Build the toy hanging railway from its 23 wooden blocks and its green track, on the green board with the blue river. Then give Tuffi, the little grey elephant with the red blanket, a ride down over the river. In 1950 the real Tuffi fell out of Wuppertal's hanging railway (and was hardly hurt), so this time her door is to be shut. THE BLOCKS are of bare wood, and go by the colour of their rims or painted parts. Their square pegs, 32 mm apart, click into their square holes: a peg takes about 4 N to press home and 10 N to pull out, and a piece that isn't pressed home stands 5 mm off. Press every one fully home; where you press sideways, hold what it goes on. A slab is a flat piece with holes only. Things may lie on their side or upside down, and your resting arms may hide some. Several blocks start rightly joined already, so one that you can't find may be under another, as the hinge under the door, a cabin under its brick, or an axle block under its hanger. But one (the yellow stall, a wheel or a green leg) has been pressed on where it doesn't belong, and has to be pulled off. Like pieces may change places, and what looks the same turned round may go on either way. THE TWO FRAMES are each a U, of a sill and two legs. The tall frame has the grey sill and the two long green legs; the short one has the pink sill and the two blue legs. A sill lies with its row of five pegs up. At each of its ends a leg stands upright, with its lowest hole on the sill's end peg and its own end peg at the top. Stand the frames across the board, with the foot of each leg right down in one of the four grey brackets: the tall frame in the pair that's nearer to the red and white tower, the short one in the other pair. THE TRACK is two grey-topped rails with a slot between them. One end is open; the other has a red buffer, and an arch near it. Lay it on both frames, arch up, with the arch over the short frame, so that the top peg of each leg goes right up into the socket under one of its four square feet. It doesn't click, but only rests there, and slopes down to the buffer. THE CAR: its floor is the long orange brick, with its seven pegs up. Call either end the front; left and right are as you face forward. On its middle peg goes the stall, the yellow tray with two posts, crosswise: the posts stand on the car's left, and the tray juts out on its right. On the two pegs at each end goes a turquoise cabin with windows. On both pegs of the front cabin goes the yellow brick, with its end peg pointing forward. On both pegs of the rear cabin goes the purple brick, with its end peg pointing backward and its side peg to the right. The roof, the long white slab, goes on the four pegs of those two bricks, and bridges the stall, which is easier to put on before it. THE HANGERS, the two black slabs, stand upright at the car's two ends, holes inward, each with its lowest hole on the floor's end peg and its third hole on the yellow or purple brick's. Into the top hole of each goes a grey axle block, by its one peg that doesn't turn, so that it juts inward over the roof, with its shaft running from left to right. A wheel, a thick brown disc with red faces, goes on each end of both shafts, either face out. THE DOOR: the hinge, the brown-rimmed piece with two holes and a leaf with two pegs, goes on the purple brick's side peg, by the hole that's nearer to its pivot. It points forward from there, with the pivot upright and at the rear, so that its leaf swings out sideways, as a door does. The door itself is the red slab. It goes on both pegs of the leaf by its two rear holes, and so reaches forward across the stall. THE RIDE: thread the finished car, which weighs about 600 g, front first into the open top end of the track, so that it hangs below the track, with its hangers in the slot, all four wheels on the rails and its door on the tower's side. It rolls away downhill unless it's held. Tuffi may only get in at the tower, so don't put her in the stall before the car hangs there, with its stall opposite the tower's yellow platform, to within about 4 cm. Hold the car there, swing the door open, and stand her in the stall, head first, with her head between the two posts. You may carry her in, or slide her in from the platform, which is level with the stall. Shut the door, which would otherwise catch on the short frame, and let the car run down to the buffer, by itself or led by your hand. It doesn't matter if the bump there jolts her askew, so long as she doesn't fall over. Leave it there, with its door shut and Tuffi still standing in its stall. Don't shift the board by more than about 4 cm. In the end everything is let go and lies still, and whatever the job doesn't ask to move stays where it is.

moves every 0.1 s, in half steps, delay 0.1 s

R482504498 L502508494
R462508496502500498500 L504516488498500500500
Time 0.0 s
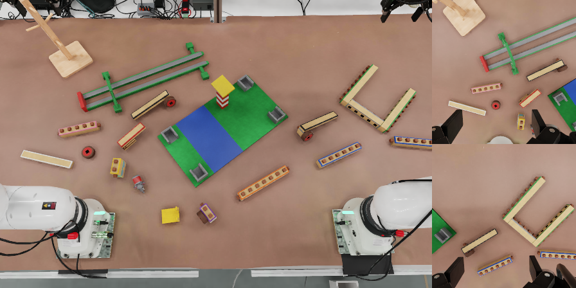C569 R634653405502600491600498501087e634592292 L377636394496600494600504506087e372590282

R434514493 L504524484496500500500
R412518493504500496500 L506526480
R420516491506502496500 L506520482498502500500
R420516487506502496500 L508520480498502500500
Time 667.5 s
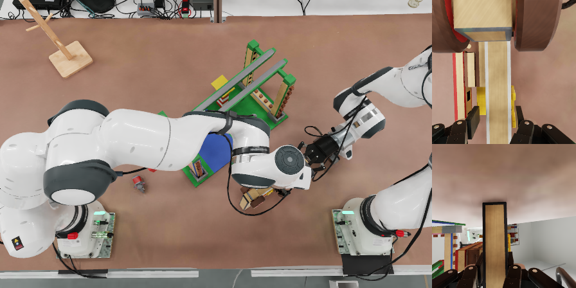C569 R569739311420524445556498418032e628605319 L547733298508600504555499417049e431620290

L498462498
L492436496
L484414496
L478392496
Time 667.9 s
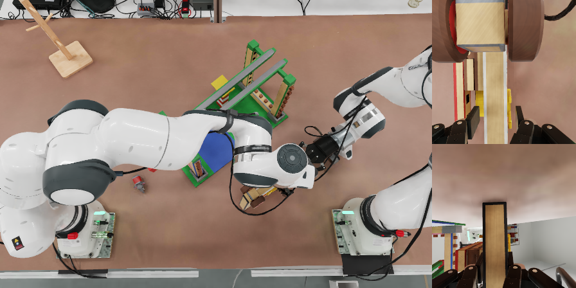C569 R569739311420524445556498418032e628605319 L549729298509599504556498417049e431619290

L474408496
L468406496
L464408498
L464412498
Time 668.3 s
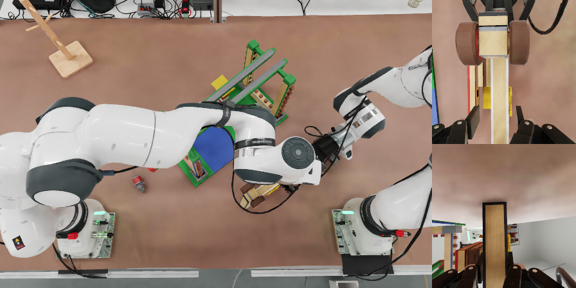C569 R569739311420524445556498418032e628605319 L549716298510599506556499417049e427615289

R496494502502498498490 L458408510498502502500
R492488506504496498490 L452406518
R490484508506494496490 L448412521500504500500
R484474514510488492490 L438418529500504498500
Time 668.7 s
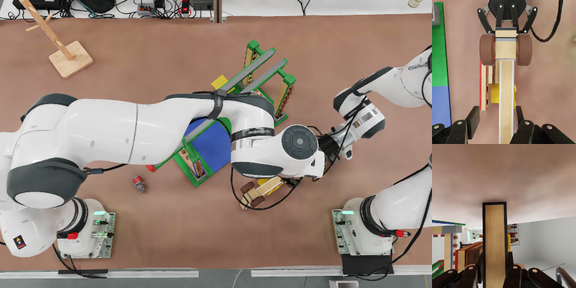C569 R569738311420525445557498418032e627605318 L547704301511599507558499418049e422610288

R480466520512484488490 L430424535502504498500
R478462524512484486490 L426432535502504498500
R480456528514482484490 L424436539502504496500
R482452530516480482490 L422438541502504494500
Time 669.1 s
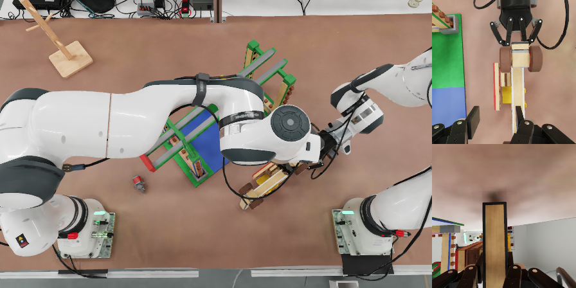C569 R566736313424529442561499421032e627602314 L542693309514599509558500419049e415604287

R486452530516482482490 L426442541502504494500
R490450532518482480490 L426444545504504492500
R494448532518482480490 L425446549506504492500
R496450530518484480490 L428450547506504492500
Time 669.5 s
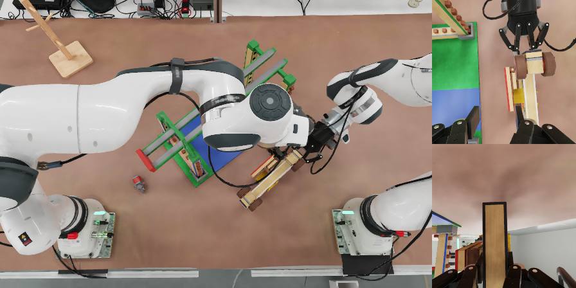C569 R564730316432539438567500426032e626597304 L535684317517598512558500419049e407599285

R500450530520486480490 L425452551506504490500
R504450530522486480490 L425452555506502488500
R506452528522488480490 L427456555508502488500
R508450526522490478490 L427456561510502486500
